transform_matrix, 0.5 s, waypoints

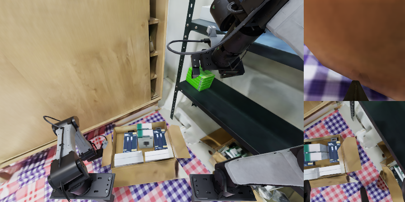R 265 -191 696, 46 1 -89, 1 -100 -1, 98. L 305 282 40, 58 -67 -46, -79 -61 -11, 0. Camera -99 -5 931, 71 1 -70, 1 -100 -1
right matrix: 0.888 0.009 0.461 0.265 0.005 -1.000 0.009 -0.191 0.461 -0.005 -0.888 0.696; gripper: 0.098
left matrix: 0.208 -0.788 0.579 0.305 -0.429 -0.606 -0.670 0.282 0.879 -0.109 -0.464 0.040; gripper: 0.000

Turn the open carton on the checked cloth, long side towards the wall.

right matrix: 0.887 0.009 0.461 0.265 0.005 -1.000 0.009 -0.191 0.461 -0.005 -0.887 0.696
left matrix: 0.189 -0.810 0.555 0.294 -0.339 -0.584 -0.738 0.253 0.922 -0.049 -0.385 0.047
